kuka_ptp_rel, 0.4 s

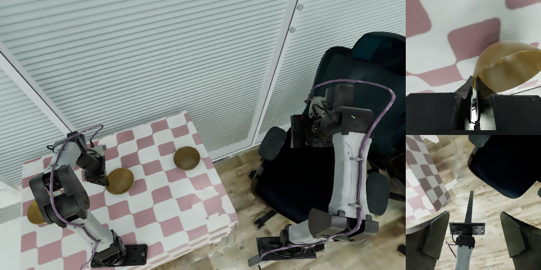R joints -12 86 110 -87 -6 -10, 278 -357 296, 45 0 -89, -1 -100 -1, 87. L joints 22 106 75 -63 11 14, 269 394 54, 1 -21 -98, 14 -97 21, 5. Camera -99 1 953, 55 -2 -84, -4 -100 -1

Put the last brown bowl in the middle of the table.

L: PTP_REL {A1 -0.01, A2 -0.23, A3 0.00, A4 0.00, A5 0.32, A6 0.04}
L: GRIP(40.3)
